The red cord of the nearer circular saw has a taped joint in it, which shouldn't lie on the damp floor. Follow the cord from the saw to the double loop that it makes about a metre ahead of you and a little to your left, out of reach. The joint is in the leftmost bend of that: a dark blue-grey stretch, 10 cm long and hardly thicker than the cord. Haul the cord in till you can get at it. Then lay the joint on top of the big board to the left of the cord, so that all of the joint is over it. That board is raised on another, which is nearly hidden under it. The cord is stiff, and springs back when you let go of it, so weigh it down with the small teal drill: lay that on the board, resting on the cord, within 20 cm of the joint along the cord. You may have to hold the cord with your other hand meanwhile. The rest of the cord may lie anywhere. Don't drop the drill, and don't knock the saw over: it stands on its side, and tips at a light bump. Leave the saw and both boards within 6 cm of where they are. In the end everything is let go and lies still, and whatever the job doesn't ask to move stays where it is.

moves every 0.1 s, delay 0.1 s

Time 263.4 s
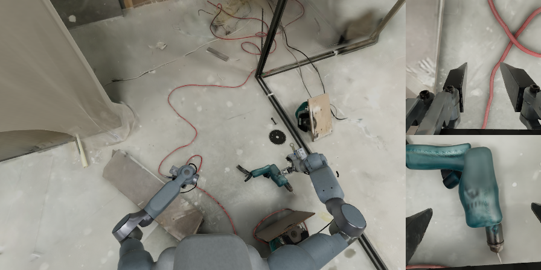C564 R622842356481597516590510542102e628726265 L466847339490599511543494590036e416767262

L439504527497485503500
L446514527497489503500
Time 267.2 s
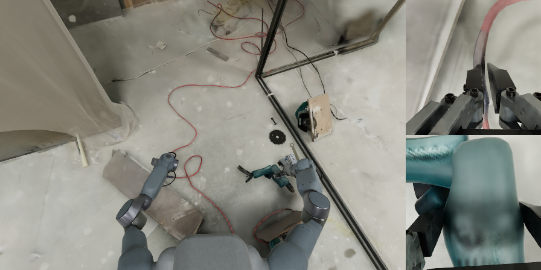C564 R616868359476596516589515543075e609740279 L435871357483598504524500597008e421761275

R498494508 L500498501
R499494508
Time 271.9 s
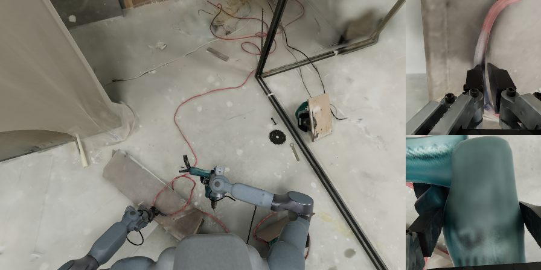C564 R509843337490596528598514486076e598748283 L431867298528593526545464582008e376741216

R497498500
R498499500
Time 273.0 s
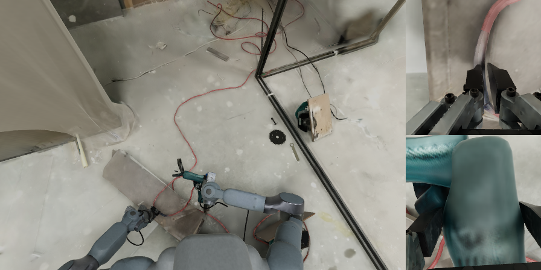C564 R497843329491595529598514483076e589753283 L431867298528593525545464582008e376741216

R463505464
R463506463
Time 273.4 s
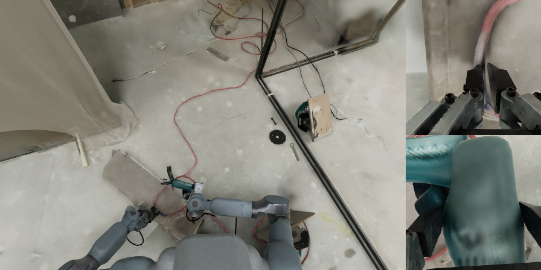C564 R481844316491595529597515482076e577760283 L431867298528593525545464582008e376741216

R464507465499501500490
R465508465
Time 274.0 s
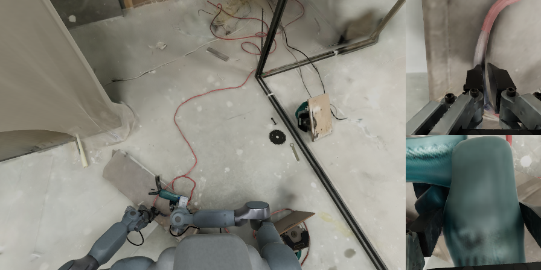C564 R463851302491595529597515479076e559767278 L431867298528593525545464582008e376741216

R501525498
R502520498
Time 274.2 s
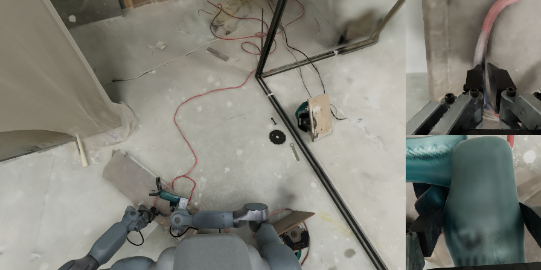C564 R463856302492595529597515479076e558768277 L431867298528593525545464582008e376741216

R500517497
R500516497
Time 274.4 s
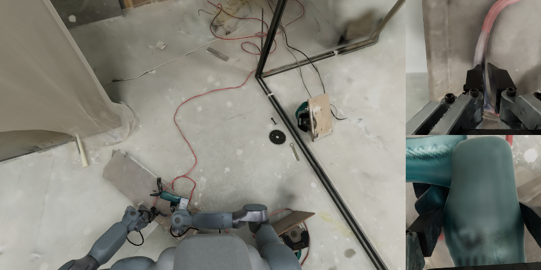C564 R464859302492595529597515479076e558768276 L431867298528593525545464582008e376741216

R500510497
R501505497
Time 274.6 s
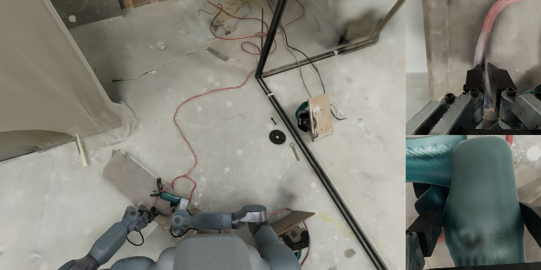C564 R463862302492595530597515479076e557769275 L431867298528593525545464582008e376741216

R501504496
R501504495
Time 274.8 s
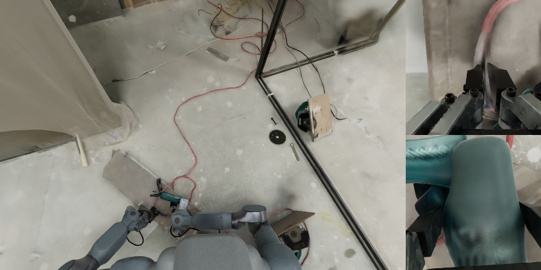C564 R463862302492595530597515479076e557769275 L431867298528593525545464582008e376741216

R501504495
R501503495
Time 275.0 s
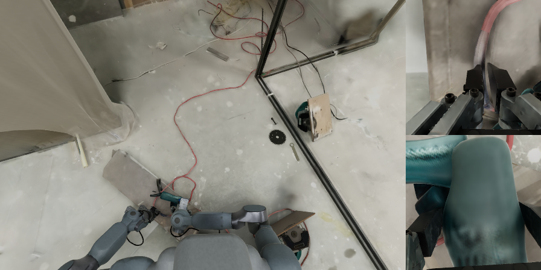C564 R463862303492595530597515479076e557769275 L431867298528593525545464582008e376741216

R501503495
R501503495
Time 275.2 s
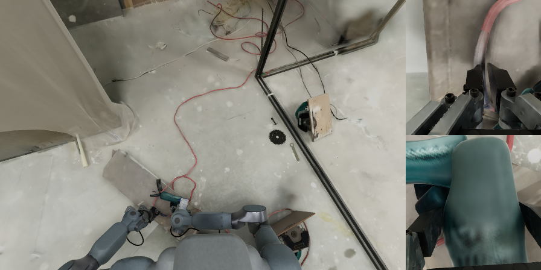C564 R463862303492595530597515479076e557769275 L431867298528593525545464582008e376741216

R501503495
R501503495
R501502495
R501502495
R501503495
R501503495499499500527
R501502495499499500527
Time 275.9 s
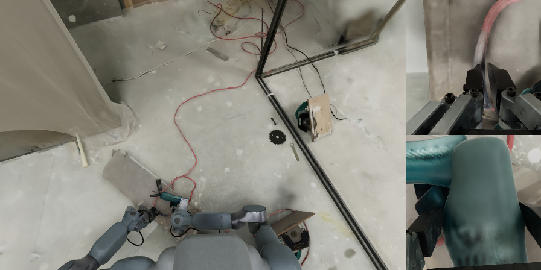C564 R463862302492595530597515479076e557769275 L431867298528593525545464582008e376741216

R501502496499500499524
R504502501500501499509
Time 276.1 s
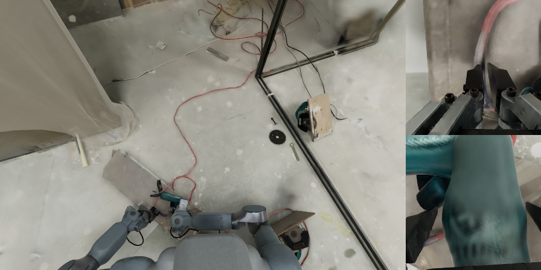C564 R462862301491595529597515480097e557769275 L431867298528593525545464582008e376741216

R503501502
R504501502
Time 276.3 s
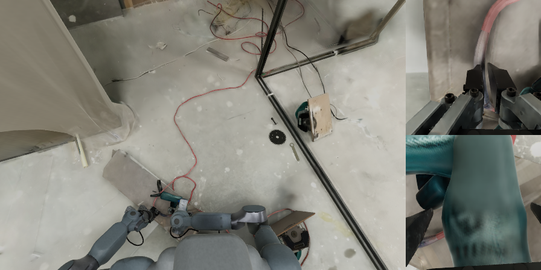C564 R463862301491595529597515480101e557769275 L431867298528593525545464582008e376741216

R502500501
hold
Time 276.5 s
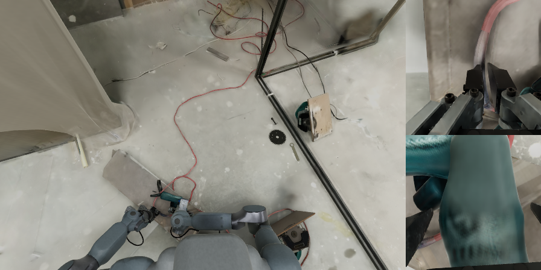C564 R463863301491595529597515480101e557769275 L431867298528593525545464582008e376741216

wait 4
R501490497
R502480494
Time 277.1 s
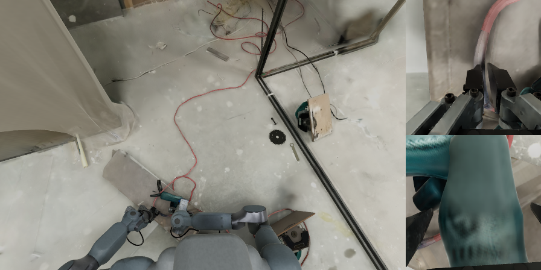C564 R464862301492595529597515479101e558769275 L431867298528593525545464582008e376741216

R501467492 L500500500500500500521
R501461490 L500500500500500500521
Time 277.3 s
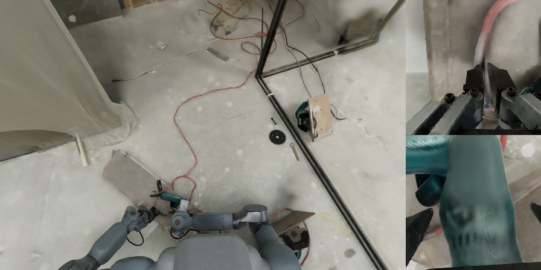C564 R465858299493595529597514479101e559768276 L431867298528593525545464582009e376741216

R503458491 L500500500500500500517
R506459492 L499501500500500500506
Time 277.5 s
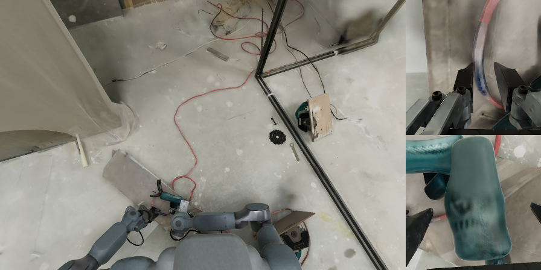C564 R465850297493595529597514479101e561767277 L431867298528593525545464582024e376741216

R518463501 L497492497
R527467508 L494483495
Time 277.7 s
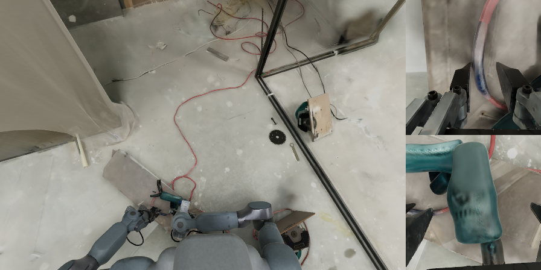C564 R468842296492595529597514479101e564766279 L431867298528593525545464582027e376740216

R537475516 L491473493
R539479519e541477516 L491469491
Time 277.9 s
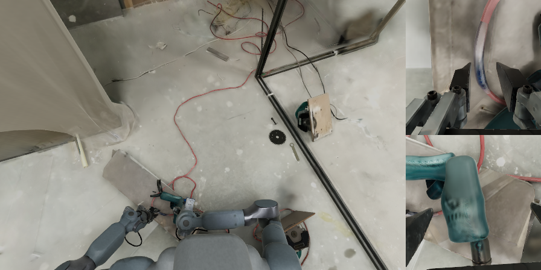C564 R475837298492595529597514479101e571763280 L430863297528593525544464582027e373737215

R541482522e542473516 L489468491
R540481523 L488469491
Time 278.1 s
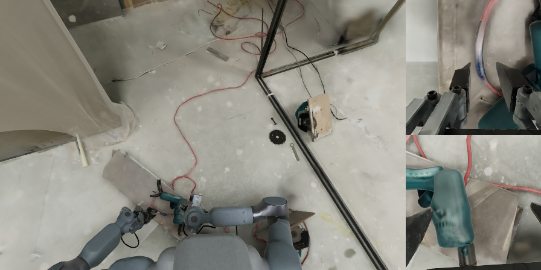C564 R483833301492596529597514479101e580759283 L428856295528593525544464582027e370730215

R531485516 L483469490
R522488512 L480469489
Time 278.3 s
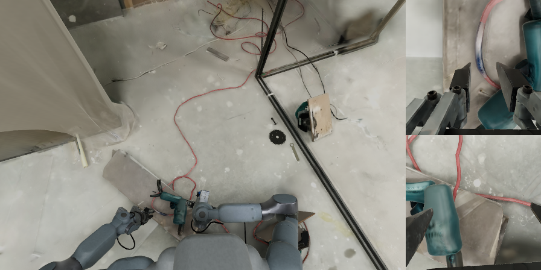C564 R492830305492595529597514479101e587754284 L425850293528592526544464582027e367721215

R509494506e510483511 L475470489
R503498503e502483515 L473471489
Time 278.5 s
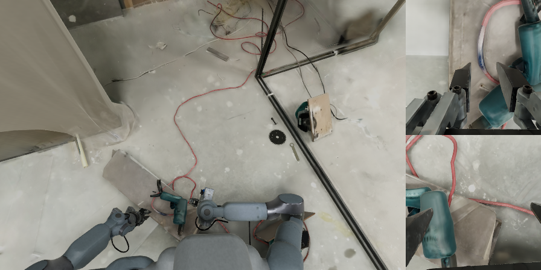C564 R495828307492595529597515479101e591751284 L420843292528592526544464582027e364710218

L476478490
L482484490
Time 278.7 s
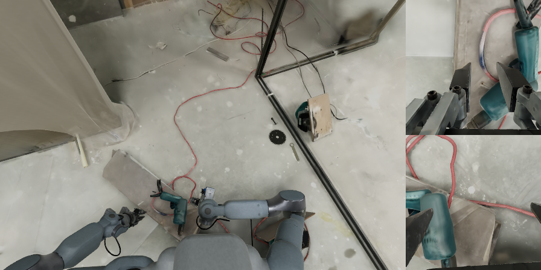C564 R496828307492595529597515479101e592749287 L415838291528592526544463582027e362698223

L492493492
Re498493507 L496499495
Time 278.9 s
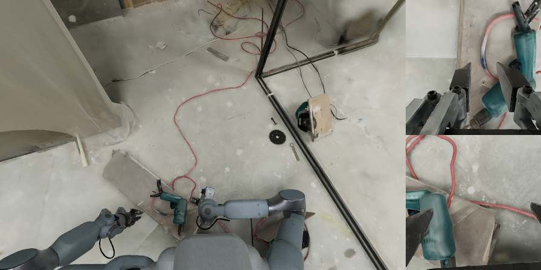C564 R496828308492595529597515479101e592748287 L412835290528592526544464582027e362691226

Re498493507 L500501497
hold
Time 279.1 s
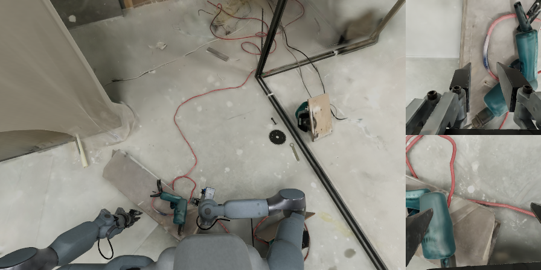C564 R496828307492595529597515479101e592747288 L411835289528593526545464582027e362690227

hold
hold
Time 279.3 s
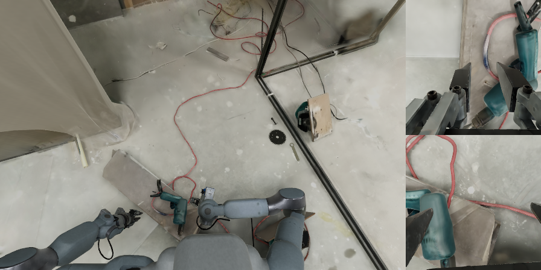C564 R496828307492595529597515479101e592747289 L411835289528593526545464582027e362690227

hold
hold
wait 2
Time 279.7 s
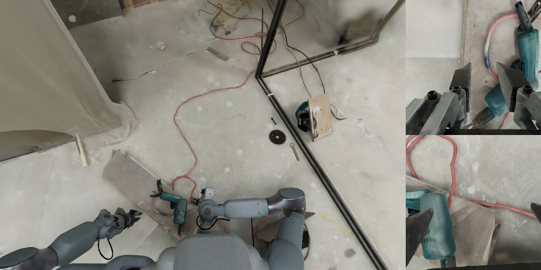C564 R496828307492595529597515479101e592746289 L411835289528593525545464582027e362690227

hold
hold
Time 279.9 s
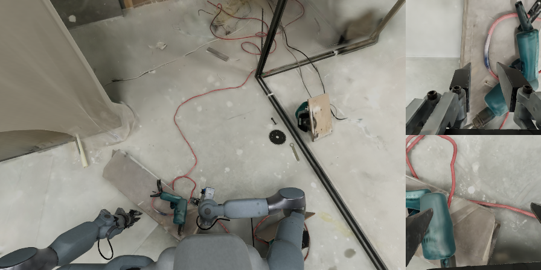C564 R496828307492595529597515479101e592746289 L411835289528593525545464582027e362690227

hold
hold
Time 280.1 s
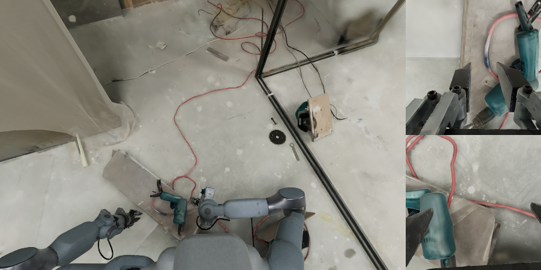C564 R496828307492595529597515479101e592746289 L411835289528593525545464582027e362690227

hold
hold
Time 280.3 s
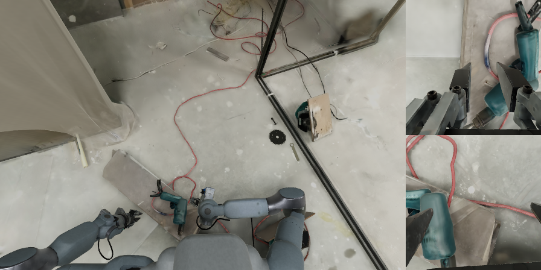C564 R496828307492595529597515479101e592746289 L411835289528593525545464582027e362690227

hold
hold
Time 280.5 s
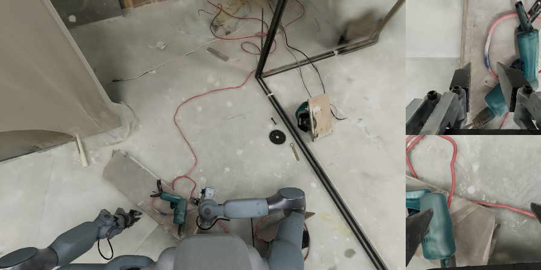C564 R496828307492595529597515479101e592746289 L411835289528593525545464582027e362690227

hold
hold
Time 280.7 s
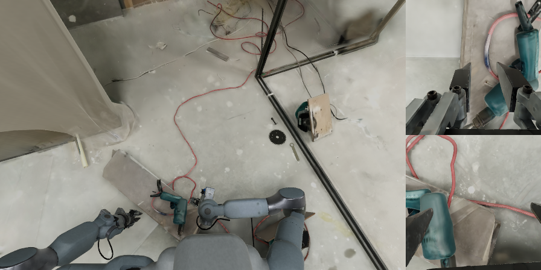C564 R496828307492595529597515479101e592746289 L411835289528593525545464582027e362690227

done
